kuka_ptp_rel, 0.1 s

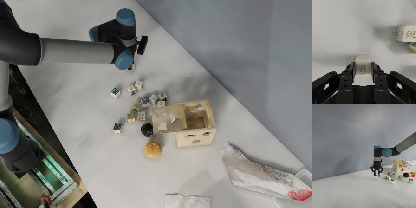R joints -195 -65 98 -123 -90 45, 620 -30 54, -1 1 -100, -87 -50 0, 28. Camera 56 -717 1089, 39 36 -85, 68 -73 0

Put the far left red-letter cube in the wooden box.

PTP_REL {A1 0.01, A2 -0.39, A3 -0.42, A4 0.81, A5 0.00, A6 0.02}
GRIP(11.7)
